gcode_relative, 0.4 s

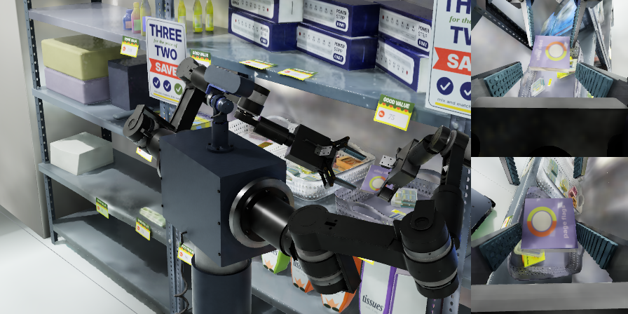R 477 -133 158, 30 72 -63, 70 28 65, 78. L 440 -71 167, 75 -49 -45, -64 -36 -68, 82. Base. Camera -707 -1291 869, 49 79 -37, 85 -53 0

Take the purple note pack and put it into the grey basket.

T1 G91 G1 X16.1 Y13.2 Z-22.1 A1.3 B13.0 C-18.4 S67.3
T2 G91 G1 X50.1 Y85.1 Z-20.4 A-2.3 B4.3 C20.2 S83.3
